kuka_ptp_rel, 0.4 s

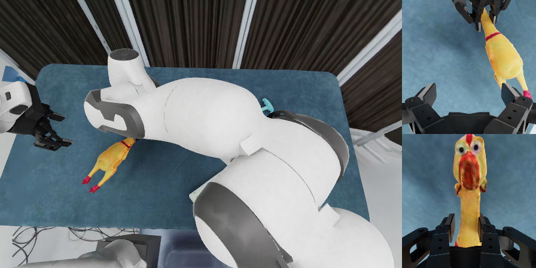R joints 32 34 16 -98 12 127 27, 420 255 125, -27 17 -95, -56 -83 1, 29. L joints 9 -24 23 -151 -13 128 50, 368 411 253, 18 -28 -94, -83 -55 1, 85. Camera 144 -19 844, 38 4 -92, 8 -100 -1

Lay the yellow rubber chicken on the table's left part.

R: PTP_REL {A1 -0.89, A2 -2.08, A3 -1.21, A4 -3.05, A5 2.17, A6 3.22, A7 3.99}
R: GRIP(0.0)
L: PTP_REL {A1 -1.68, A2 -2.24, A3 -3.03, A4 -2.82, A5 -0.96, A6 1.78, A7 -3.82}
